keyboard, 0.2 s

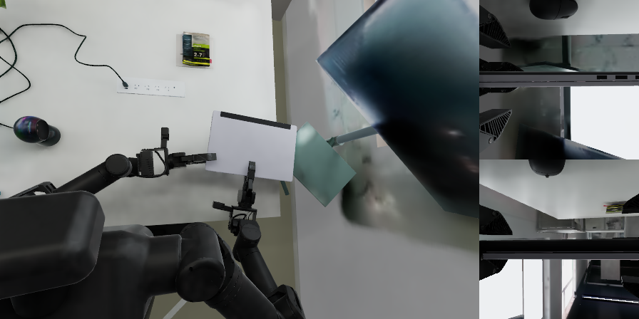R 249 839 82, 15 -1 99, -1 -100 -1, 18. L 103 840 102, 99 1 11, 1 -100 0, 77. Camera 994, 23 97 11, 97 -23 0

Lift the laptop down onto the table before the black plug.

R> r1 w1 x18 L> x1
